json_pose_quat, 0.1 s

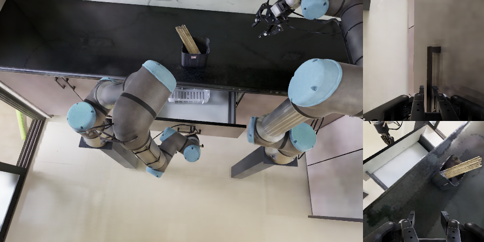R 475 -269 278, 1 42 -91, 73 62 29, 51. L 91 -18 -140, 58 0 -81, 81 -1 58, 17. Camera -304 28 1054, 36 1 -93, 9 -100 2
{"right": {"position": [0.475, -0.269, 0.278], "rotation": [0.082, -0.386, -0.897, -0.199], "gripper": 0.051}, "left": {"position": [0.091, -0.018, -0.140], "rotation": [0.217, 0.676, 0.671, 0.215], "gripper": 0.017}}

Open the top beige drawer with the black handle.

{"right": {"position": [0.482, -0.253, 0.269], "rotation": [0.104, -0.408, -0.882, -0.209]}, "left": {"position": [0.066, -0.018, -0.140], "rotation": [0.215, 0.677, 0.671, 0.214]}}
